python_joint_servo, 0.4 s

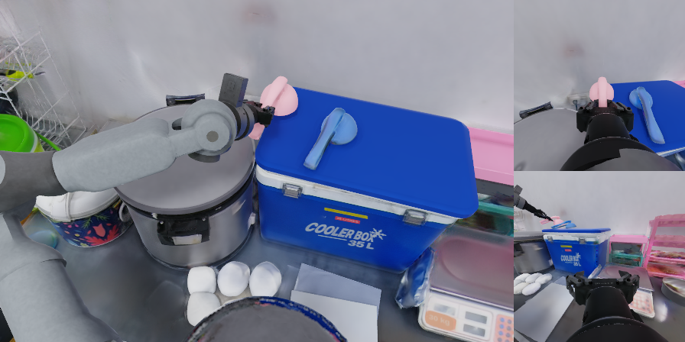R joints -105 68 99 116 31 -27 -71, 302 -462 278, 89 36 -27, 37 -93 -1, 102. L joints 134 36 -112 -107 -130 27 -52, 655 144 461, 86 -17 -49, -18 -98 2, 24. Camera -6 2 1027, 62 16 -77, 27 -96 2
right.servo_j([-1.828, 1.186, 1.719, 2.020, 0.539, -0.466, -1.242])
right.gripper.move(0.102)
left.servo_j([2.344, 0.627, -1.957, -1.868, -2.272, 0.466, -0.902])
left.gripper.move(0.024)

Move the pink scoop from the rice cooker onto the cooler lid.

left.servo_j([2.365, 0.751, -1.881, -1.742, -2.188, 0.435, -0.723])
left.gripper.move(0.000)
